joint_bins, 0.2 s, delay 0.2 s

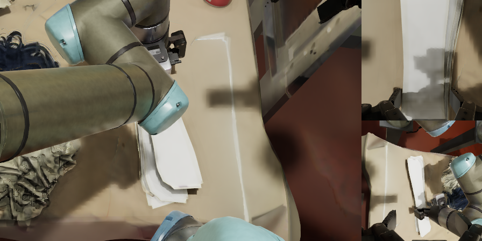R joints 55 -106 93 -65 -74 -36, 371 -306 390, -1 34 -94, 0 94 34, 88. L joints 35 -60 99 -141 -95 -66, 473 -178 34, 4 -19 -98, -19 96 -20, 75. Camera 3 2 858, 39 -25 -89, -10 -97 23

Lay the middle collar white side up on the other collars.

128 128 128 128 128 128 255 124 130 121 144 133 131 189
